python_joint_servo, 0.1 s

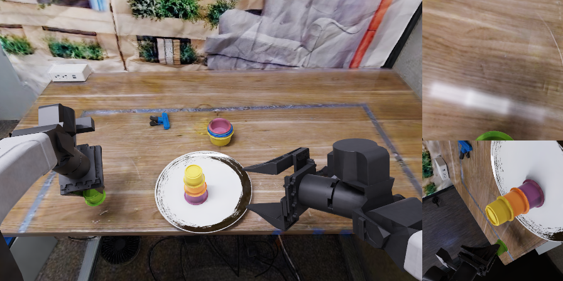R joints 17 67 42 -7 -30 94, 285 -35 201, 57 69 -45, -54 -11 -84, 74. L joints 12 98 73 -39 -1 0, 365 330 82, 42 11 -90, 21 -98 -2, 38. Camera 4 36 626, 70 0 -72, -2 -100 -2
right.servo_j([0.298, 1.167, 0.736, -0.116, -0.515, 1.635])
right.gripper.move(0.074)
left.servo_j([0.205, 1.719, 1.282, -0.682, -0.019, 0.001])
left.gripper.move(0.038)

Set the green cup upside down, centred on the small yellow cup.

left.servo_j([0.131, 1.637, 1.367, -0.767, 0.003, 0.019])
left.gripper.move(0.030)
